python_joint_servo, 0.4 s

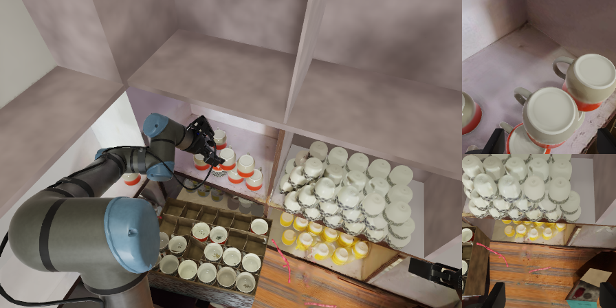R joints -72 -53 -112 -78 84 16, 368 -357 410, 48 2 -88, 1 -100 -2, 88. L joints -73 -113 -102 -36 54 60, 710 226 152, 43 -50 -76, -75 -66 1, 87. Camera 80 -20 1002, 59 19 -78, 30 -95 0
right.servo_j([-1.260, -0.930, -1.958, -1.365, 1.466, 0.282])
right.gripper.move(0.088)
left.servo_j([-1.265, -1.980, -1.776, -0.629, 0.951, 1.042])
left.gripper.move(0.087)

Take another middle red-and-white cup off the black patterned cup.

left.servo_j([-1.286, -2.033, -1.749, -0.616, 0.940, 1.076])
